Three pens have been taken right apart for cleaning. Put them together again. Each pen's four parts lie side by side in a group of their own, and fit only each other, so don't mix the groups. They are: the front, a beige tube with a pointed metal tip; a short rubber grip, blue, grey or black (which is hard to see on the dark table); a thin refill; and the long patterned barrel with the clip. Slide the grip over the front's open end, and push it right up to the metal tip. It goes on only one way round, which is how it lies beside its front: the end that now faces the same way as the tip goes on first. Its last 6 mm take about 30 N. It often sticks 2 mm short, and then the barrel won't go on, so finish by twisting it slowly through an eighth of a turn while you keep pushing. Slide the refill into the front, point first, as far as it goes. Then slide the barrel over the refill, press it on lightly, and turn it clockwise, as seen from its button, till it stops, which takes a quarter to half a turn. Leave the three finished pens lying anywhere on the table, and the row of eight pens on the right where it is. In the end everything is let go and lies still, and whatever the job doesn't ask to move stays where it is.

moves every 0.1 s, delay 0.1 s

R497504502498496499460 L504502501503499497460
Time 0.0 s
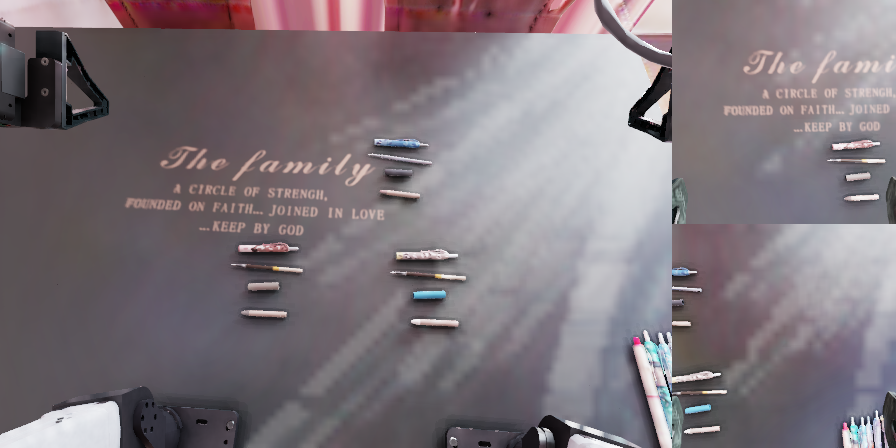C565 R572564302505588547600500490098 L435566311505588546600499492098

R493508504497492498460 L508504503506499494460
R486517507494485496460 L517508506512499489460
R480525510492479494469 L525507510518498484463
R476531514491476493478 L531506514521499480472
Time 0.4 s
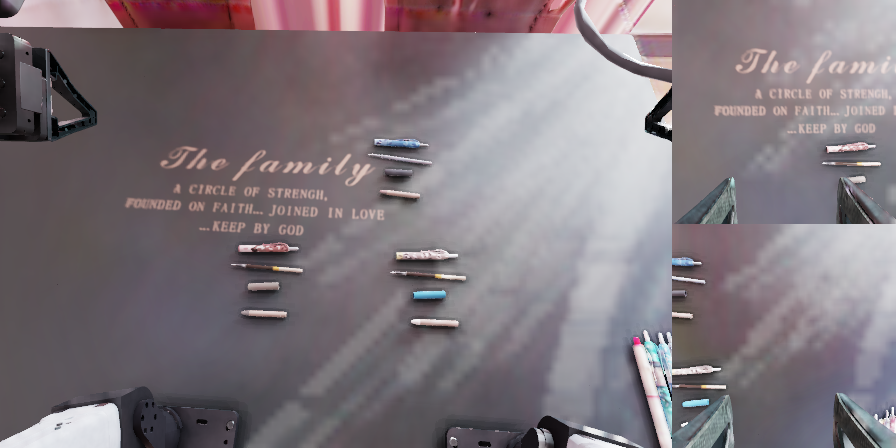C565 R569567303502590544600498499042 L437570310508587548600494494042

R476532516492475492494 L536503519523500478490
R476532518493474492500 L538502524523501477500
R476532518493474492500 L540502525523502476500
R484521513496481494500 L529494521519502481500
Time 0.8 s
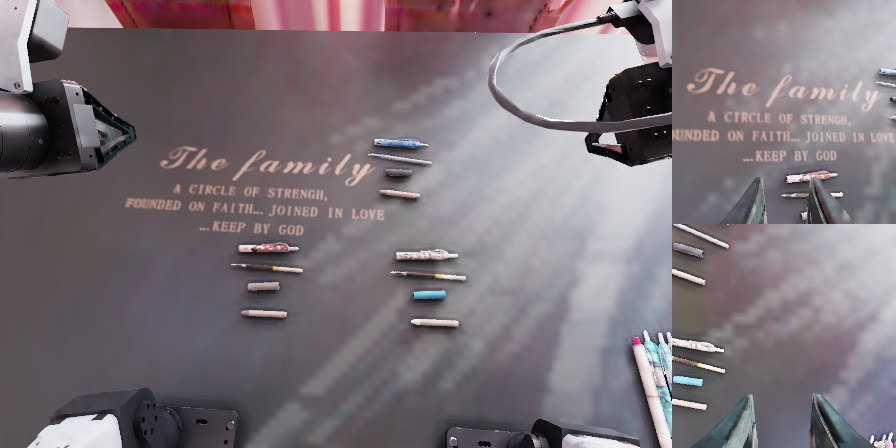C565 R562576306498593536598494521028 L445577311521578560598479493023

R483523513496482494500 L529492521518503481500
R481525513496480494500 L531492521519504480500
R483522511496483495500 L528495516515504483500
R482526512495482495500 L530496515515506482500
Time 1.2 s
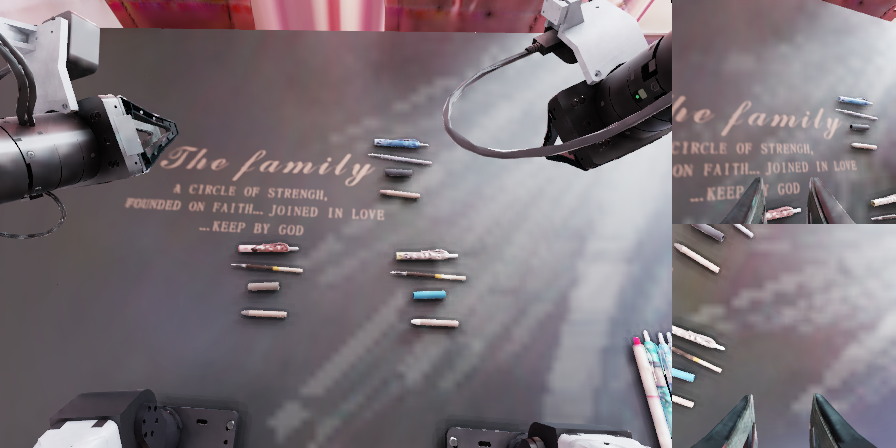C565 R554585311496596529590491543028 L455582315536564569592461488023

R481527513495480495500 L532493518517506480500
R483522510496483496500 L528493514515506483500
R481527511495481496500 L531493513515508482500
R480529512495480496500 L533489516517509480500
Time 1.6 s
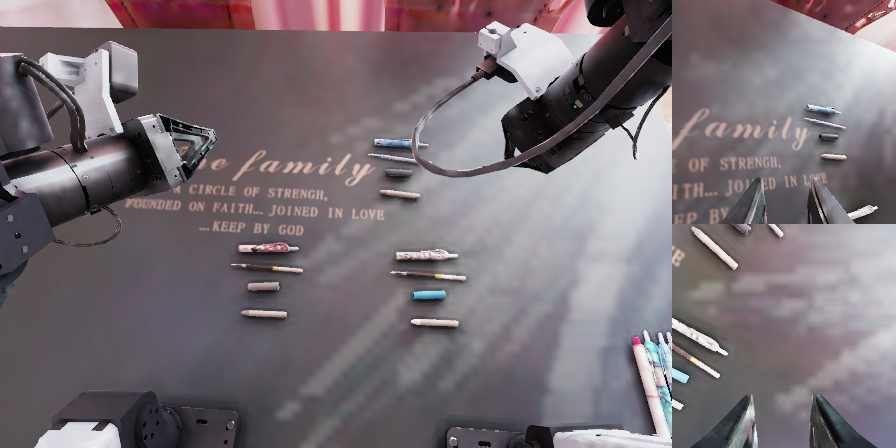C565 R549593314495597523580490559028 L462587318547552571584449482023

R483524510496483496500 L528491512515509483500
R481528510494481496500 L531495512513510482500
R480529510494480495500 L533492514515512481500
R483524508495483496500 L529491511513511484500
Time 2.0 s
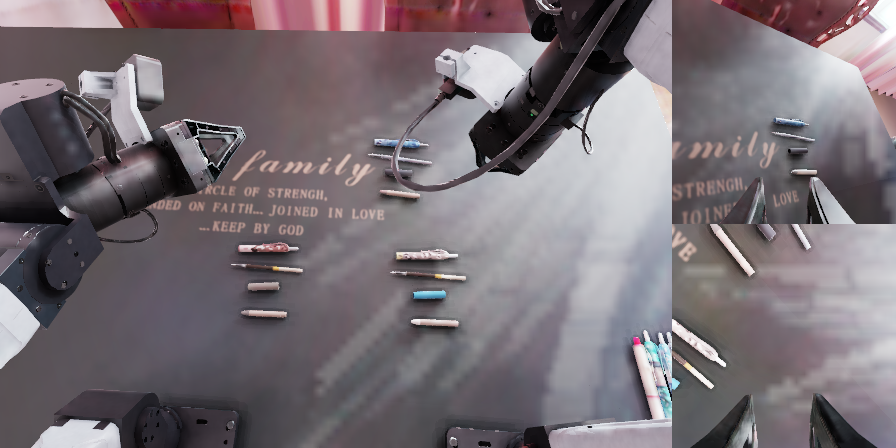C565 R544600317495598518570490571028 L469590321557540571575439474023

R481526510495481496500 L530492510513512483500
R480526512496479496500 L533488510515514482500
R483521510496482497500 L529489507514512485500
R480524511496480497500 L529492505513514485500
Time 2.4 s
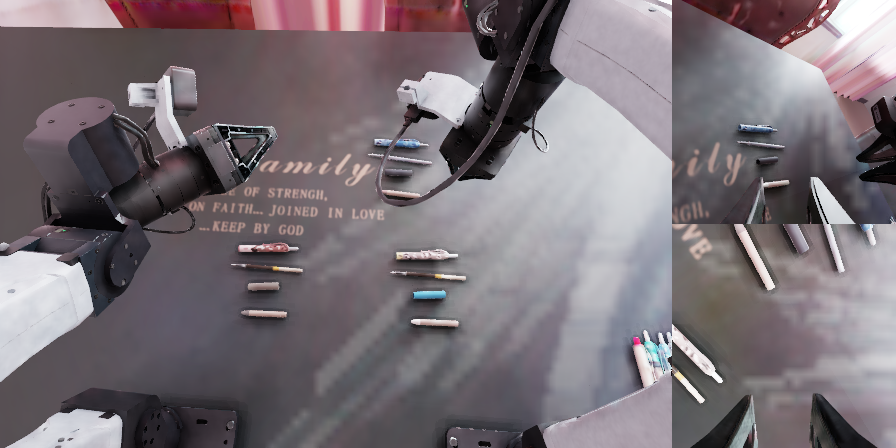C565 R537610320496599510554494584028 L479597325571526566560429464023

R481523512496480497500 L529486505515515484500
R483519511497482497500 L526486504514514486500
R484521509496483497500 L521487500512513488500
R487518507496484497500 L516480498513511490500
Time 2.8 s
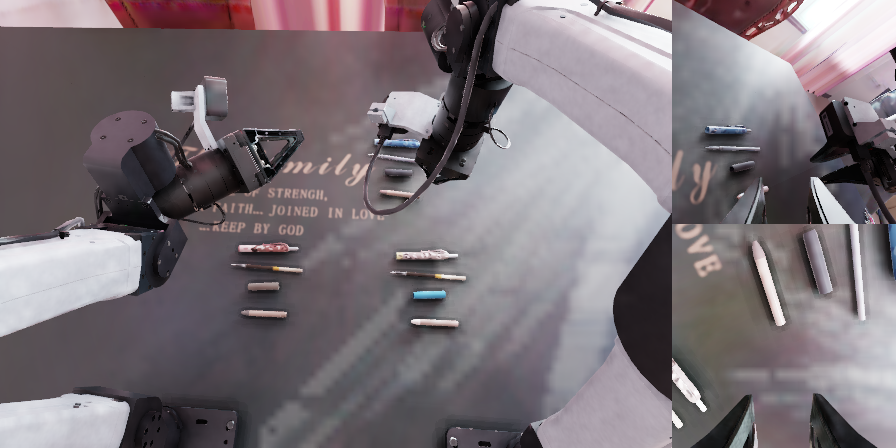C565 R532617324497600506540496592028 L486601328579516559548424457023

R487517507496485498500 L514482498511509492500
R488516506496486498500 L513486497509508494500
R492511502497489498500 L510486498508506495500
R494508501497492499500 L507486498508505497500
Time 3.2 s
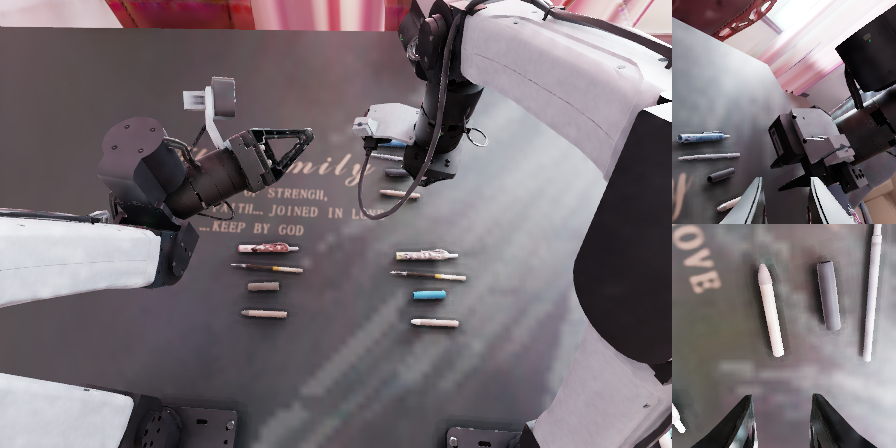C565 R528624326499600502526498597028 L489600328584506554538423449023

R495507500498493499500 L505487499507504498500
R495509501497494499500 L505487499506503498500
R494511500497494499500 L504489500505503498500
R494511500497495499500 L504490500505502499500
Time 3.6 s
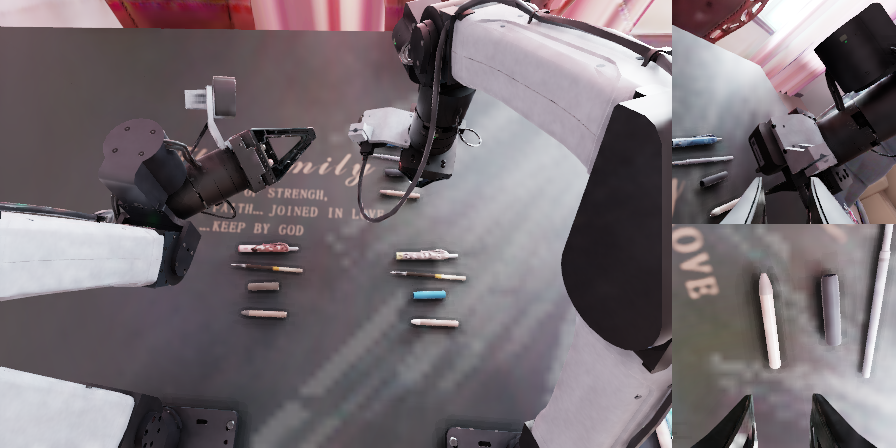C565 R527626327499600502521498598028 L490599327585504552536423447023

R495510500497495499500 L503492500504502499500
R496507499498496499500 L502495499
R497505499498496499500 L501498500
R497503498498497499500
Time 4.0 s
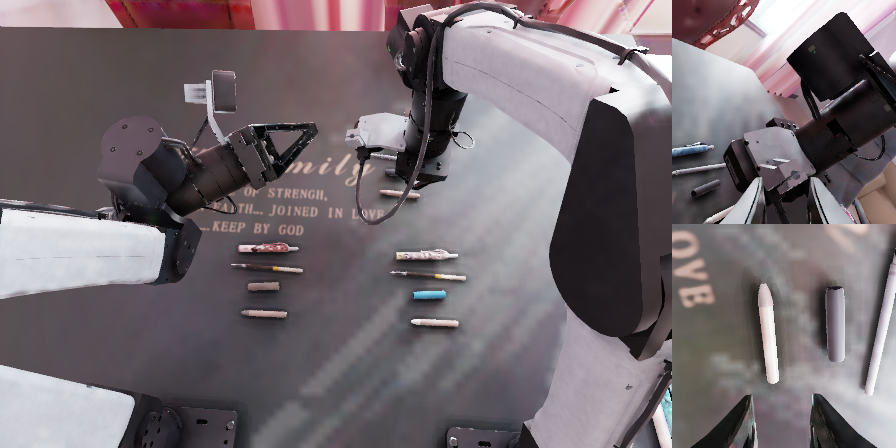C565 R526629328500600501518499598028 L491596327586501551534425443023

R498503497498498499500
R498503497497498499500
R498503496497498499500
R498502496497498499500
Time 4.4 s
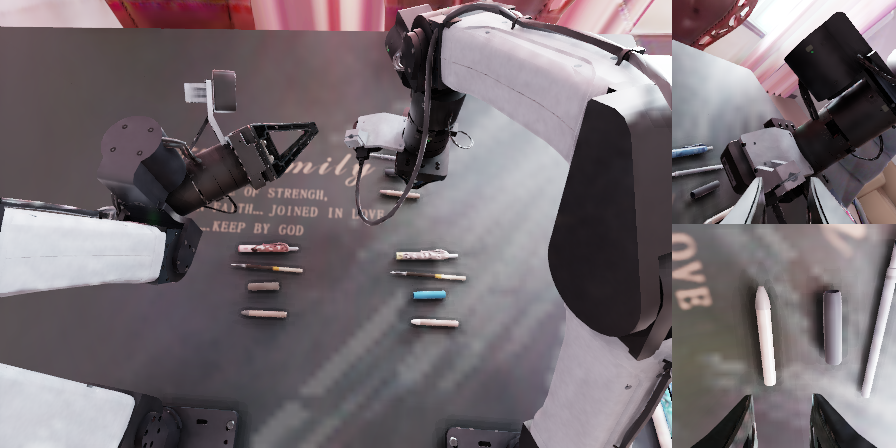C565 R526629328500600501517499599028 L491596328586500551534425443023

R500500495
R500499497
R501499498
hold
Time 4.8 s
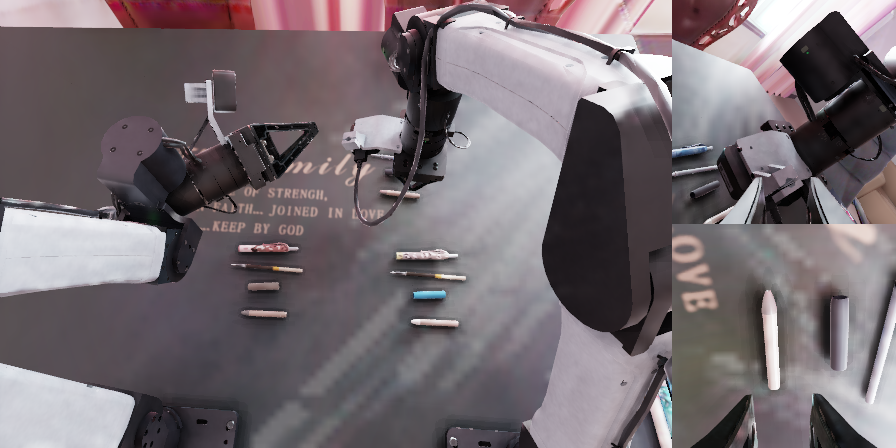C565 R525629328500600500515500599028 L491596328586500551534425443023

R501501498
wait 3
R498505499
R496510498
R495517497500499500500
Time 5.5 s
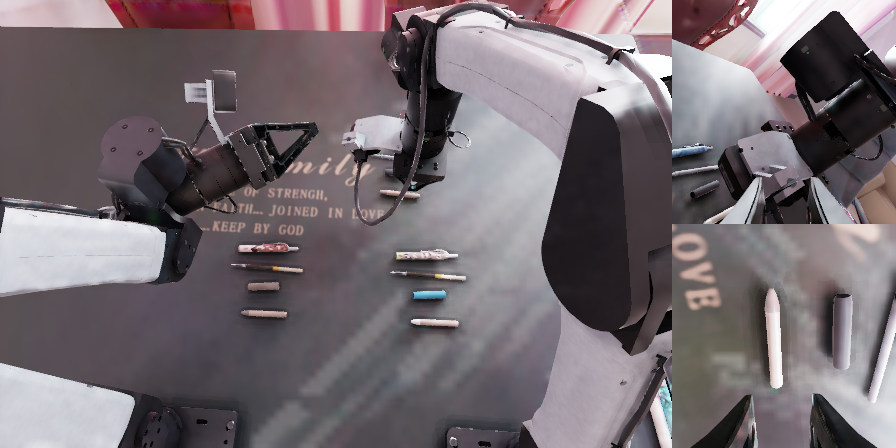C565 R525629327501600499515501599028 L491596328586501551534425443023

R495522497
R496520499
R497517502
R498513503
